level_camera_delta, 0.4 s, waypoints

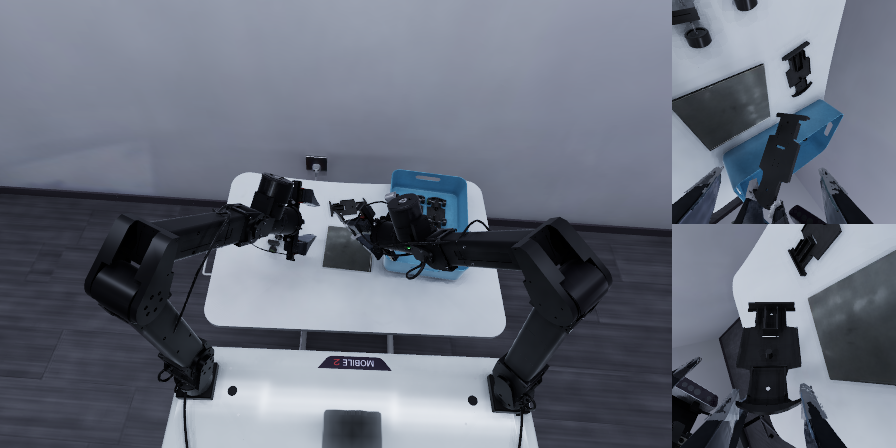R 51 798 498, -63 59 50, 51 81 -31, 43. L -42 791 518, 51 72 47, 10 -59 80, 64. Camera 938, 1 84 54, 100 -1 0

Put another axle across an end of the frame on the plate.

R492533490531503451488 L458538504457506534501
